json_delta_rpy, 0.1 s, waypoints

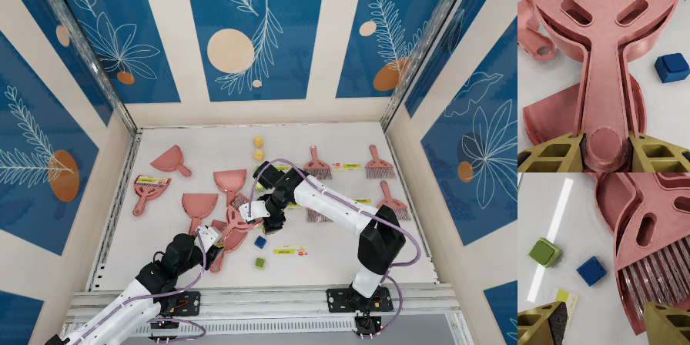R 214 -2 138, -11 38 -92, 95 32 2, 51. L 176 146 74, 59 -58 -55, -70 -72 1, 23. Camera -140 6 974, 55 0 -84, -2 -100 -1

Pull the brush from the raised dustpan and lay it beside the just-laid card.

{"right": {"position": {"x": 4.8, "y": 72.5, "z": 7.9}, "rotation": {"roll": 10.5, "pitch": 3.9, "yaw": 20.6}, "grip": 0.43}, "left": {"position": {"x": -0.2, "y": -0.2, "z": -0.4}, "rotation": {"roll": 0.1, "pitch": 0.2, "yaw": 0.1}, "grip": 0.00}}
